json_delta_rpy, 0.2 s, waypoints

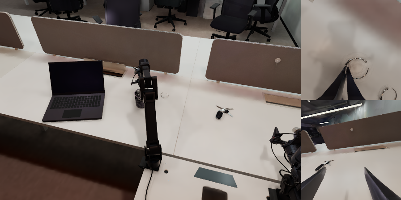R 247 -283 160, 100 8 -2, 7 -98 -18, 88. L 528 528 40, 32 22 -92, 59 -81 1, 2. Camera -523 171 939, 71 20 -68, 27 -96 0

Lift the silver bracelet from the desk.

{"left": {"position": {"x": 1.6, "y": -0.7, "z": 24.9}, "rotation": {"roll": 1.1, "pitch": -3.5, "yaw": 0.0}, "grip": 0.00}}
